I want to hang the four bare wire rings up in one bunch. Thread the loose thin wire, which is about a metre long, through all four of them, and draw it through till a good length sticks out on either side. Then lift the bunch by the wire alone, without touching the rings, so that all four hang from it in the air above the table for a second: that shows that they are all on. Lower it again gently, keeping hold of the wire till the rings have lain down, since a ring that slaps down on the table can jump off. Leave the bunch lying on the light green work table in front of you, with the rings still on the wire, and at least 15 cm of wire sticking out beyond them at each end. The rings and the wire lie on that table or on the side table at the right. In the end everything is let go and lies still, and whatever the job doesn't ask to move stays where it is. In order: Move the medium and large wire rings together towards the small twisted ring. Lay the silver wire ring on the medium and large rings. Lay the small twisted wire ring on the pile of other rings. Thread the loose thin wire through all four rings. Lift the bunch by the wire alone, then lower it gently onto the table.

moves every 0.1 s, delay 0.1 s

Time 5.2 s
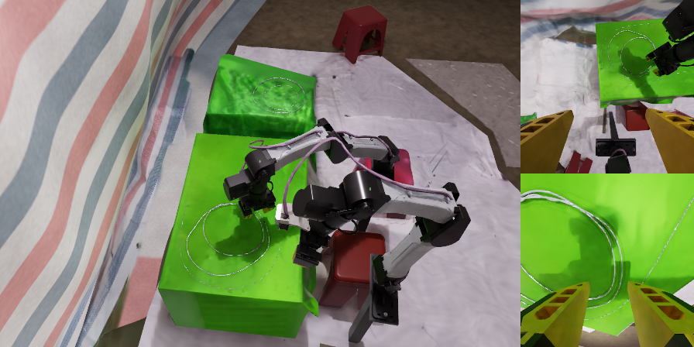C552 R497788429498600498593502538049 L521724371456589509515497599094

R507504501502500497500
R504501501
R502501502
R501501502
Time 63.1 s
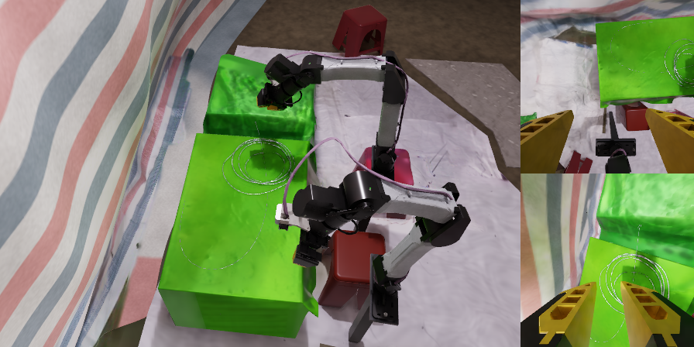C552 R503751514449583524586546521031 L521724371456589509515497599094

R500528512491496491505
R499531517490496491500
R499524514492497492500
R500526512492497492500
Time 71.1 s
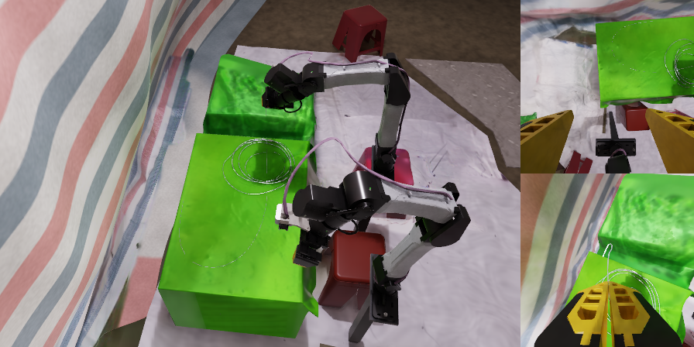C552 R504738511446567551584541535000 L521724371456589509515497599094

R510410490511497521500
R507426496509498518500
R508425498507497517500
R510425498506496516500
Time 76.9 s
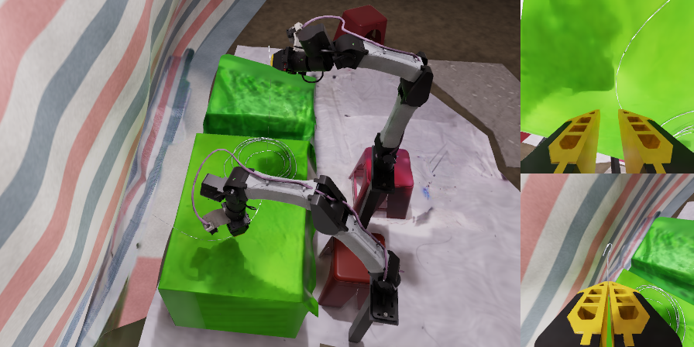C552 R508696507424540551564559549000 L478782412493600501457496590023

L500517508499494492500
L501517508499495492500
L506517506498495492500
L508515504498496492500
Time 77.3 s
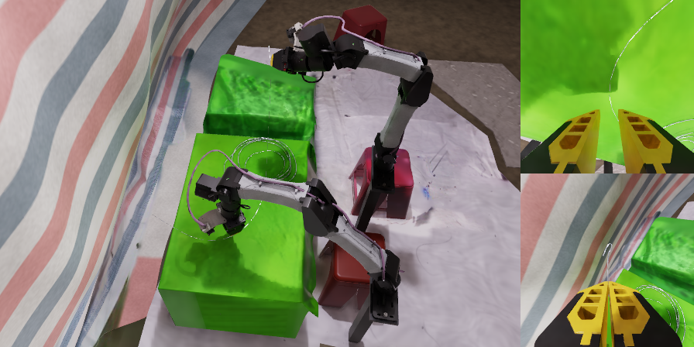C552 R508696507424540551564559549000 L475785415495600502453496588023

L508513503498497493500
L506513503498497493500
L505514504498497493500
L506515504498497493500
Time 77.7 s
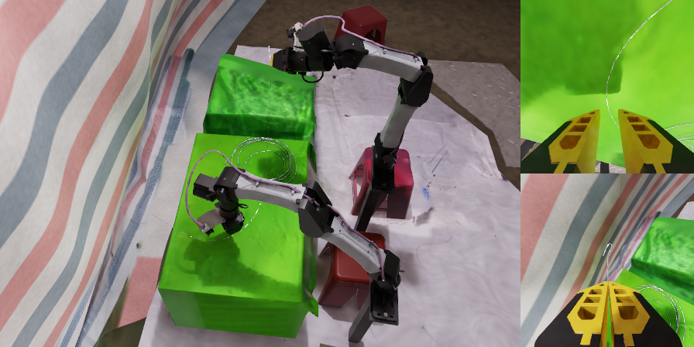C552 R508696507424540551564559549000 L474787417496600502451496587023

L509513502498498493500
L512511499498499493500
L511508499498499494500
L510508499498499494500
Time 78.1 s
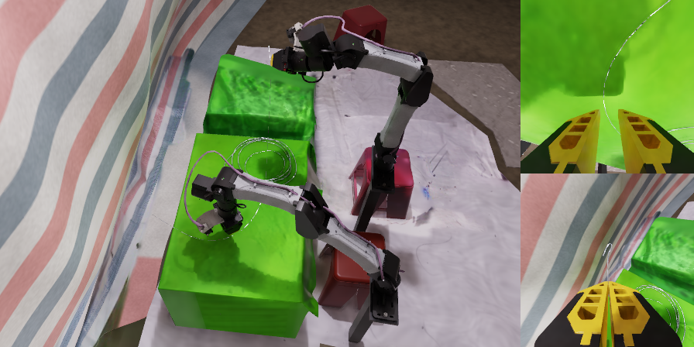C552 R508696507424540551564559549000 L474788417497600502450497586023

L509508499498499495500
L509508499498499495500
L508508499498499495500
L507507499498500496500
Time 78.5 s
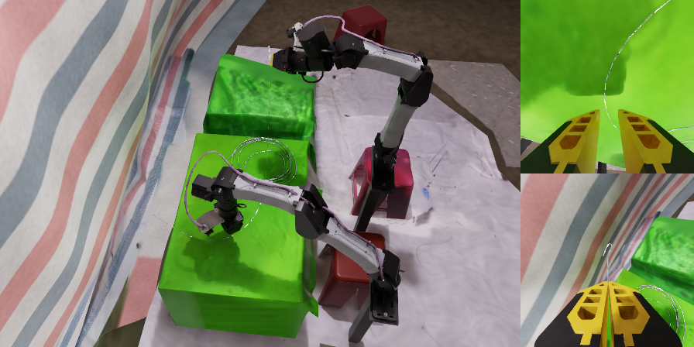C552 R508696507424540551564559549000 L475789417500600501449499586023

L504505499
hold
L500498500
L499498500
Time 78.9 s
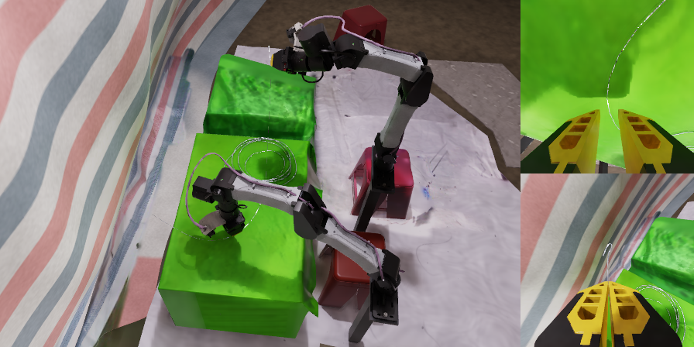C552 R508696507424540551564559549000 L476790417503600500449502586023

L499498500
L499498500
L499498500
L498498500
L499498500
L498498500
L499498500
L499498500
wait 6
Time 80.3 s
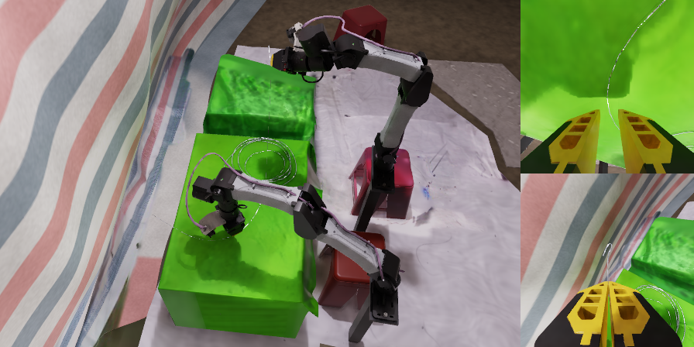C552 R508696507424540551564559549000 L476790417503600500449501586023

hold
hold
L500501498500502500500
L500502497500503500500
L500508497500503501500
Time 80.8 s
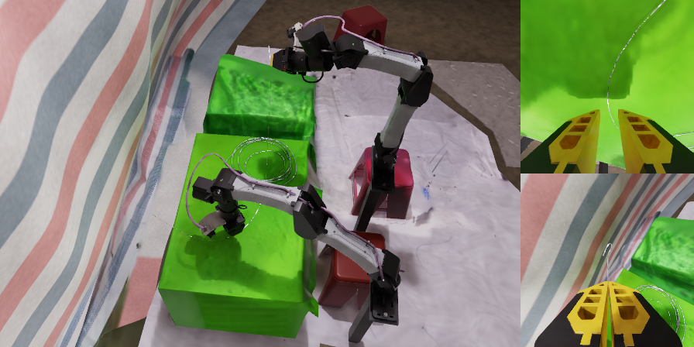C552 R508696507424540551564559549000 L477792417504600499450502586023

L498511498501503502500
L496511499501502503500
L491507501502501504500
L491502501502501504500
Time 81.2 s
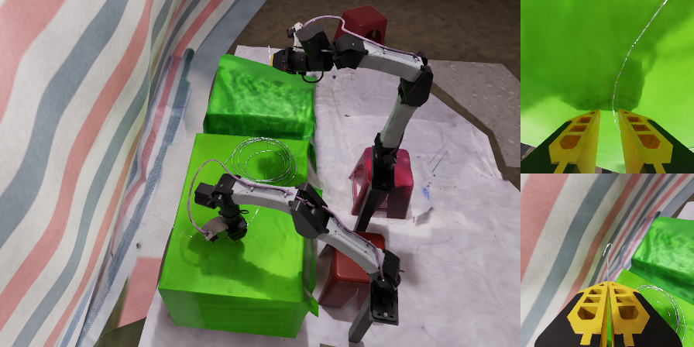C552 R508696507424540551564559549000 L478798416506600499451504587023

L492501501502501504500
L495504499
L497504499
L496503499
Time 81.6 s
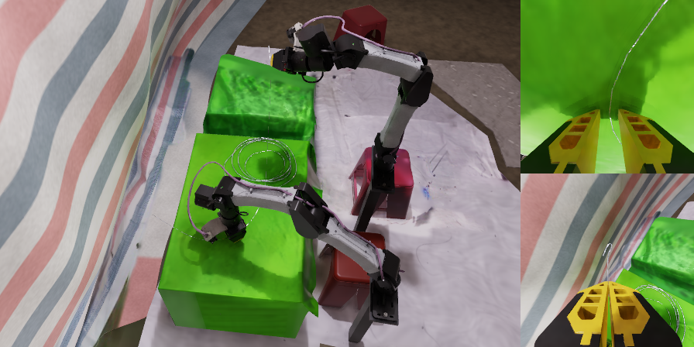C552 R508696507424540551564559549000 L477800417504600499451502587023

L496506499
L496507499
L497507499
L497506498
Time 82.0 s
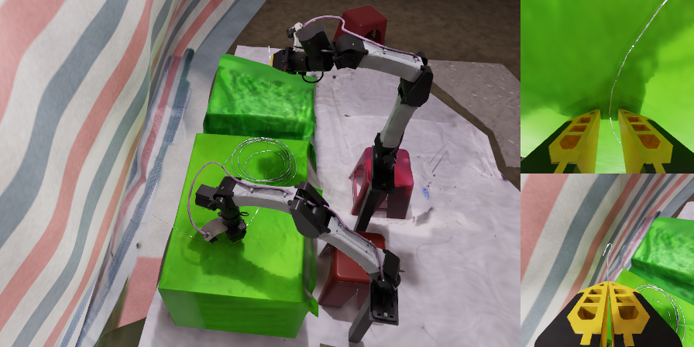C552 R508696507424540551564559549000 L477800417503600500451502587023

L497507498
L497506499
L497507499
L498506499
L498506500
L498506501
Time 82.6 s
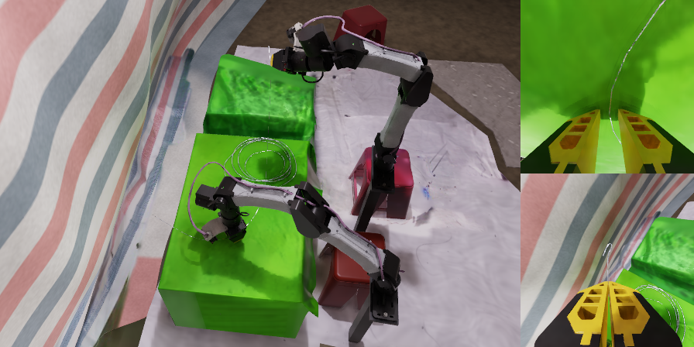C552 R508696507424540551564559549000 L477800417503600500452502588023

L498506501500500500477
L498506500500500500477
L500506499500500499491
L504506498
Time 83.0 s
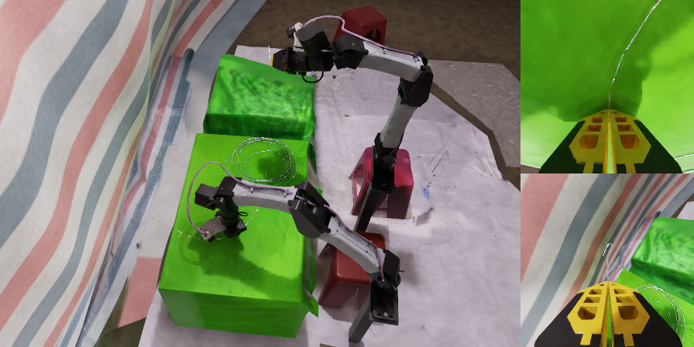C552 R508696507424540551564559549000 L475800417500600501452499588001

L505506498499500497500
L505506498499500497500
L504506498499500497500
L504505498
L504502499499499498500
L505499499499499500500
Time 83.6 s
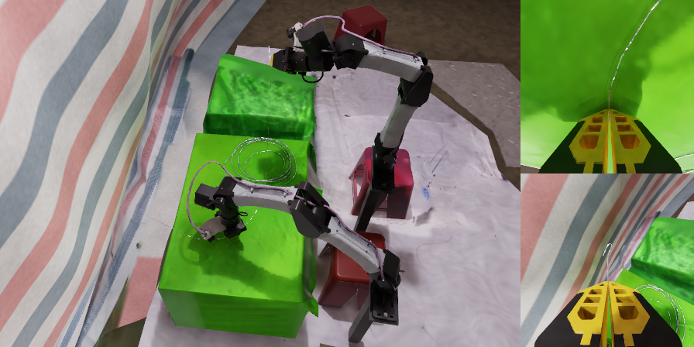C552 R508696507424540551564559549000 L475800417500600501452499588001

L505493499500498503500
L506486499500496506500
L506478499500493510500
L505470500500491515500
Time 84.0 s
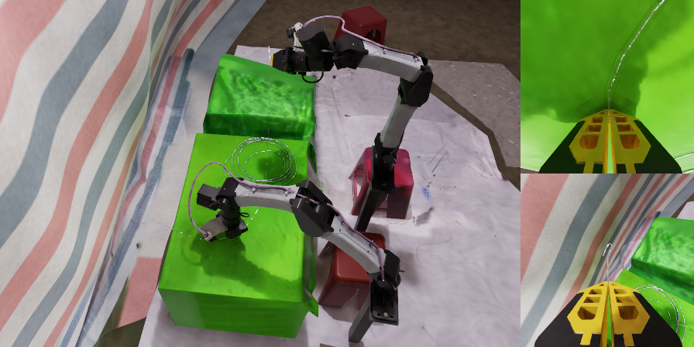C552 R508696507424540551564559549000 L477800416497600501451498587001

L502464503501489521500
L497457508502488526500
L490451511504487531500
L484446513505486534500
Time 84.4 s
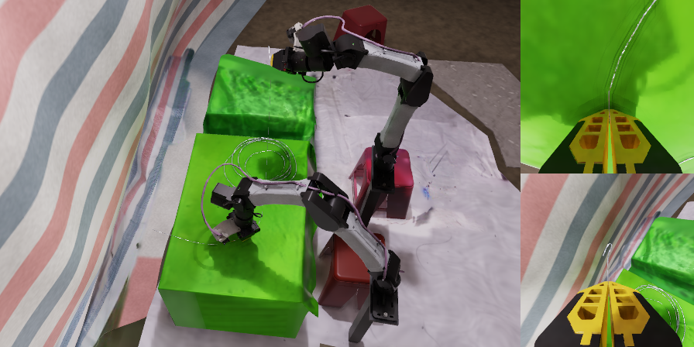C552 R508696507424540551564559549000 L485798415488599496444497583001

L481443513506485536500
L481442512505485537500
L484442512504485536500
L486442511504484536500
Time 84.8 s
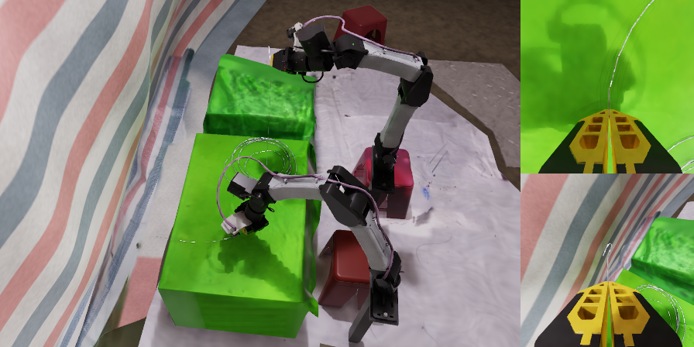C552 R508696507424540551564559549000 L487791417466594493439483577001

L487441511503484536500
L489440509502484536500
L490438508502484536500
L492438507502483535500
